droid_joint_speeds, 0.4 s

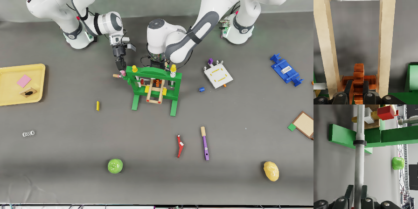R joints 43 19 26 -157 -115 110 87, 303 -203 66, 91 11 -41, 42 -8 91, 12. L joints -26 29 -34 -118 46 142 97, 340 8 86, 23 -2 -97, 15 99 2, 15. Camera 827 39 1061, -32 -4 -95, 0 100 -4

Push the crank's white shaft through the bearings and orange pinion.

[0.00, 0.00, 0.00, 0.00, 0.00, 0.00, 0.00, 1.00, 0.00, 0.00, 0.00, 0.00, 0.00, 0.00, 0.00, 1.00]
